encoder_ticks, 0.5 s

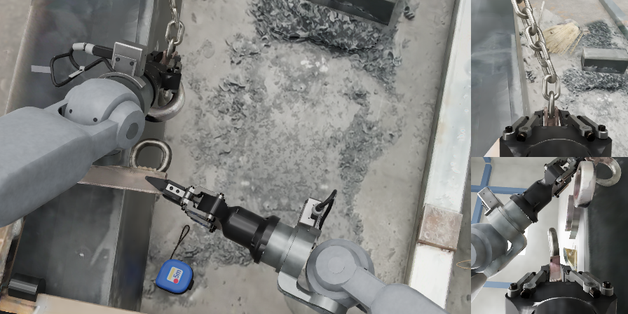R joints -54 65 -13 91 104 -14 -16, 464 98 62, 59 80 2, 7 -3 -100, 16. L joints -20 -63 87 -72 -105 8 -19, 702 47 3, 66 -31 -69, -43 -90 -1, 23. Camera 126 34 973, 36 -6 -93, -17 -99 0
1431,2784,1903,3078,3226,1889,1862,16,1817,1335,3039,1230,853,2144,1835,23

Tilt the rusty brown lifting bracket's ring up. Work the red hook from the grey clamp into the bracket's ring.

1430,2784,1904,3079,3226,1891,1862,0,1820,1313,3037,1263,847,2160,1853,0
